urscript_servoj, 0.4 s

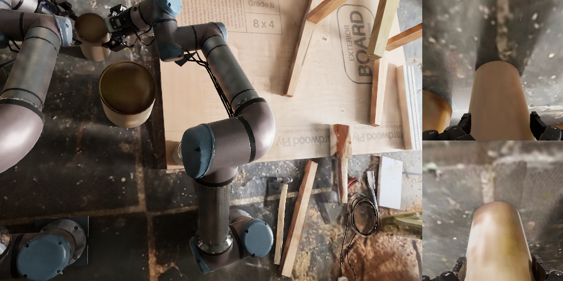R joints 104 -44 71 -128 -52 -71, 699 175 97, 0 64 -77, -100 0 0, 82. L joints 89 -52 83 -123 -129 89, 699 255 100, 1 -64 -77, 100 1 0, 78. Camera 185 97 1118, 14 -27 -95, -3 -96 27
servoj([1.8129, -0.7700, 1.2418, -2.2409, -0.9043, -1.2463]) # right
rq_move(16) # right
servoj([1.5469, -0.9133, 1.4565, -2.1397, -2.2571, 1.5463]) # left
rq_move(29) # left

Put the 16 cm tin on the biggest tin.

servoj([1.8153, -0.8020, 1.2160, -2.1850, -0.9048, -1.2434]) # right
rq_move(131) # right
servoj([1.5449, -0.9519, 1.4326, -2.0791, -2.2570, 1.5436]) # left
rq_move(147) # left
